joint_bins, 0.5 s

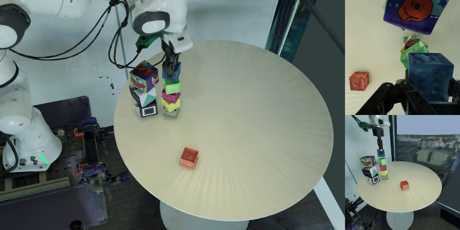R joints 3 -1 3 -121 1 120 41, 538 62 267, 0 2 -100, 55 83 1, 50. Camera 324 -791 1216, 14 56 -81, 97 -24 0

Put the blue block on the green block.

129 128 127 128 127 128 129 28
